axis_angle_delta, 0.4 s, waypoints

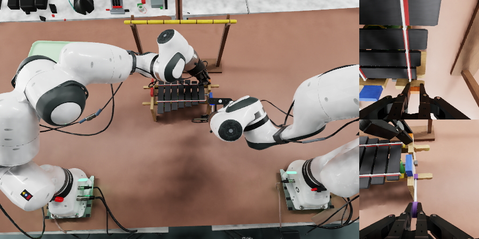R 271 -132 119, 48 -1 -88, -4 -100 -1, 12. L 443 -119 146, -1 -50 -87, 100 -2 0, 21. Camera -90 16 1039, 36 1 -93, -3 -100 -2

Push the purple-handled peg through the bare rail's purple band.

right position: 0.8 0.0 -0.2; rotation: 0.29 0.95 0.08 0.6; gripper: 0.0
left position: -0.2 -0.2 0.0; rotation: -0.79 0.40 -0.47 0.7; gripper: 0.0
